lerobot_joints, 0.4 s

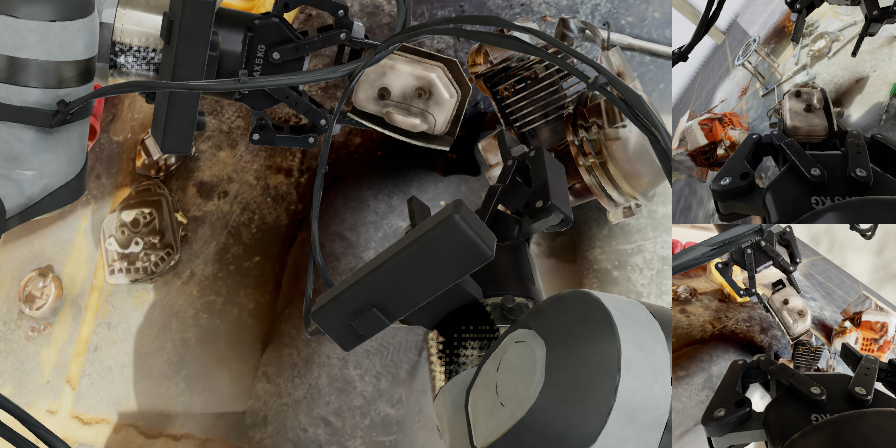R joints 39 -2 17 -142 -114 139 -66, 406 116 249, 88 22 -42, 40 -81 42, 87. L joints -12 9 25 -129 -63 100 5, 494 196 237, -1 -87 -49, -70 36 -62, 64. Camera 153 19 855, 31 29 -90, 8 -96 -28
{"right_j1.pos": 39.2, "right_j2.pos": -1.7, "right_j3.pos": 16.7, "right_j4.pos": -142.5, "right_j5.pos": -113.9, "right_j6.pos": 139.0, "right_j7.pos": -65.6, "right_grip.pos": 99, "left_j1.pos": -11.7, "left_j2.pos": 8.7, "left_j3.pos": 24.7, "left_j4.pos": -129.2, "left_j5.pos": -63.3, "left_j6.pos": 100.4, "left_j7.pos": 5.3, "left_grip.pos": 73}

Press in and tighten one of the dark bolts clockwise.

{"right_j1.pos": 38.3, "right_j2.pos": 3.5, "right_j3.pos": 16.2, "right_j4.pos": -136.5, "right_j5.pos": -84.5, "right_j6.pos": 136.5, "right_j7.pos": -82.3, "right_grip.pos": 100, "left_j1.pos": -5.7, "left_j2.pos": 24.0, "left_j3.pos": 22.4, "left_j4.pos": -126.2, "left_j5.pos": -82.5, "left_j6.pos": 88.2, "left_j7.pos": 10.8, "left_grip.pos": 27}
